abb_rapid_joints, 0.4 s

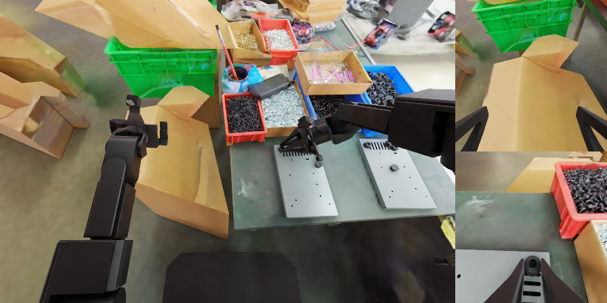R joints -58 28 102 -40 -17 50 -45, 570 -162 38, -7 84 -54, 100 8 0, 19. L joints 5 -8 0 92 1 1 -41, 600 269 108, 83 9 -55, 3 -99 -12, 99. Torso joints 42. Base. Camera 218 26 593, 52 0 -86, 0 -100 1
T_ROB_R: MoveAbsJ [-58.4,27.6,102.2,-39.8,-17.3,50.3,-45.1], vmax, fine, tool0;
T_ROB_R: g_MoveTo 18.9;
T_ROB_L: MoveAbsJ [5.2,-8.5,0.3,92.3,1.5,0.9,-41.4], vmax, fine, tool0;
T_ROB_L: g_MoveTo 98.9;
Set_torso [41.7];
Set_base [0.0,0.0,0.0];

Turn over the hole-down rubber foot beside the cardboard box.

T_ROB_R: MoveAbsJ [-58.0,27.5,102.3,-39.6,-17.2,50.3,-45.2], vmax, fine, tool0;
T_ROB_R: g_MoveTo 14.2;
